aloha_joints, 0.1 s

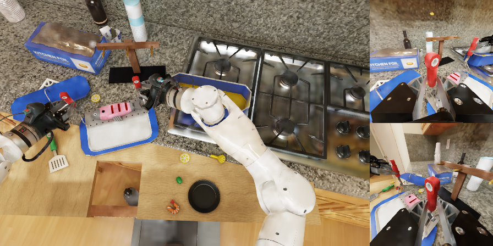R joints -20 -63 24 -77 60 31 20, 600 124 155, 43 81 -39, 89 -46 0, 20. L joints 34 10 -21 -105 -85 9 -16, 527 362 153, 84 -37 -39, -40 -92 0, 20. Camera 174 -56 849, 40 2 -92, 5 -100 0
[0.585, 0.169, -0.372, -1.834, -1.483, 0.151, -0.284, 0.23, -0.355, -1.104, 0.427, -1.347, 1.048, 0.541, 0.355, 0.23]

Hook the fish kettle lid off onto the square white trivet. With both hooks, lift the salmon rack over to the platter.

[0.601, 0.160, -0.352, -1.828, -1.474, 0.124, -0.278, 0.10, -0.358, -1.103, 0.423, -1.344, 1.047, 0.540, 0.356, 0.08]
